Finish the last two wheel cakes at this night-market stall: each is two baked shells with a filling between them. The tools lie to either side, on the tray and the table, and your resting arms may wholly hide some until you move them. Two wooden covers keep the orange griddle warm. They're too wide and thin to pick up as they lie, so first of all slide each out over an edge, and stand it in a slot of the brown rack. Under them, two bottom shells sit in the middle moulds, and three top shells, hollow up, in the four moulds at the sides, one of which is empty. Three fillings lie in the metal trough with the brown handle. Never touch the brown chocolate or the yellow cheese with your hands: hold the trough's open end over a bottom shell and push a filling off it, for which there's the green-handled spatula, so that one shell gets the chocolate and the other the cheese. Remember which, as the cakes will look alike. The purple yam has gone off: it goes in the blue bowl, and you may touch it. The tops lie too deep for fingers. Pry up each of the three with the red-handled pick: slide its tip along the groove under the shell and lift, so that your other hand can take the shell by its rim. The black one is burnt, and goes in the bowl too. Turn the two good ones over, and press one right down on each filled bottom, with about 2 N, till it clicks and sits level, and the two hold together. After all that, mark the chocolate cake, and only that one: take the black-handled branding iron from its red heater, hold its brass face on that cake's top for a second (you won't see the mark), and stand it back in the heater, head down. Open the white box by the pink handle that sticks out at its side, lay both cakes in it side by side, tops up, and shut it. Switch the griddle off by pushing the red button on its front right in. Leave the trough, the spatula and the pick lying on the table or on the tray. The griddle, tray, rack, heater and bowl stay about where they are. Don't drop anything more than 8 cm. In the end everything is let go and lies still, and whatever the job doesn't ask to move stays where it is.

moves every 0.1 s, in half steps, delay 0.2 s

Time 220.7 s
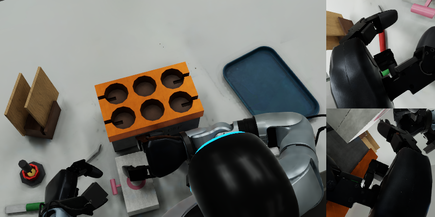C565 R487726324441570540430480432090e564696330 L463723306568571518525501403047e473706241

R496488520505506504500 L500500500500500500505
R496490520503506503500 L500500500500500500505
R496490520503506503500 L500500500500500500505
R496490520505506504500 L500500500500500500505
R496490520505506504500 L500500500500500500505
R496490520505506504500 L500500500500500500505
R496490520503506503500 L500500500500500500505
R496490520503506503500 L500500500500500500505
R500490511503506503500 L500500500500500500505
R503488499505506504500 L500500500500500500505
R510488476503508503500 L500500500500500500505
R518490451 L500500500500500500505
R537466468485518500500 L500500500500500500505
R555440504471536496500 L500500500500500500505
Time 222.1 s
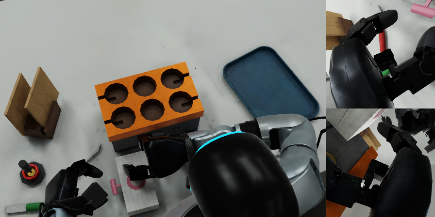C565 R488725323443569544426480435090e566696329 L463723306568571518525501403047e473706241

R564418534458548497500 L500500500500500500505
R561410541452550501500 L500500500500500500505
R563414546450546505500 L500500500500500500505
R566418550450542509500 L500500500500500500505
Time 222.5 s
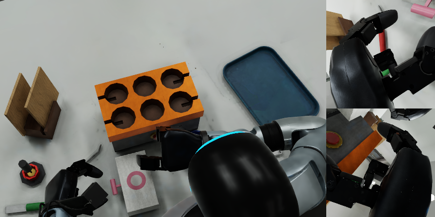C565 R498716326456578545413475458090e576692327 L463723306568571518525501403047e473706241

R569424553453538515500 L500500500500500500505
R568424555453534519500 L500500500500500500505
R569428557459528524495 L500500500500500500505
R568430561466524529495e538416455 L500500500500500500505
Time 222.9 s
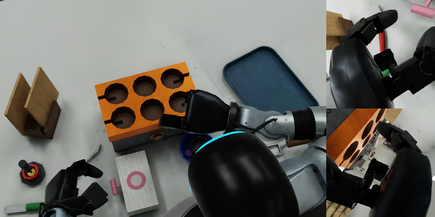C565 R512704337465588533406465493090e587679323 L463723306568571518525501403047e473706241

R567436563475518533477e523428460 L500500500500500500505
R562436563485514535478 L500500500500500500505
R547446553493510527476 L500500500500500500505
R534460538496508520485 L500500500500500500505
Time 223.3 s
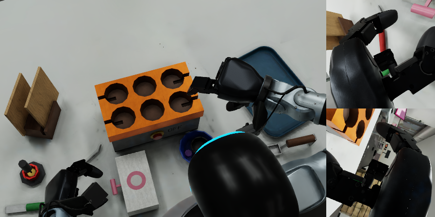C565 R525695348458588522412455516079e594665316 L463723306568571518525501403047e473706241

R517476520499504513492 L500500500500500500505
R511488511500502506500 L500500500500500500505
R504492506 L500500500500500500505
R502492505 L500500500500500500505
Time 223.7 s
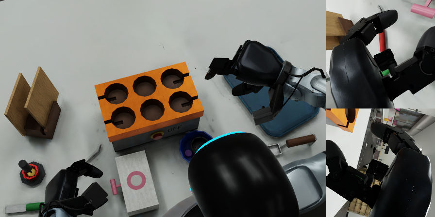C565 R530690354451584521418447521061e595660314 L463723306568571518525501403047e473706241

R502494505 L500500500500500500505
R502494505 L500500500500500500505
R501494503 L500500500500500500505
L500500500500500500505
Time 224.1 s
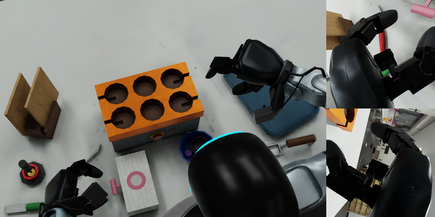C565 R531689354450584521418446521061e595660314 L463723306568571518525501403047e473706241

L500500500500500500505
L500500500500500500505
L500500500500500500505
L500500500500500500505
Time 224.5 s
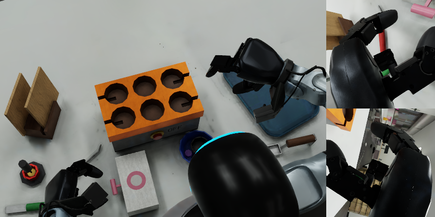C565 R531689354449584521419446521061e595660314 L463723306568571518525501403047e473706241

L500500500500500500505
L500500500500500500505
L500500500500500500505
L500500500500500500505
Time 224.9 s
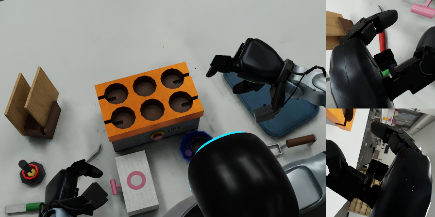C565 R531689354450584521419446521061e595660314 L463723306568571518525501403047e473706241

L500500500500500500505
L500500500500500500505
L500500500500500500505
L500500500500500500505
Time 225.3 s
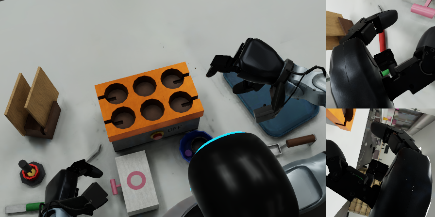C565 R531689354450584521419446521061e595660314 L463723306568571518525501403047e473706241

L500500500500500500505
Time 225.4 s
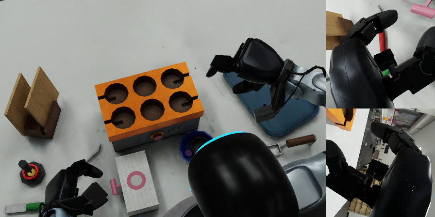C565 R531689354450584521419446521061e595660314 L463723306568571518525501403047e473706241

done
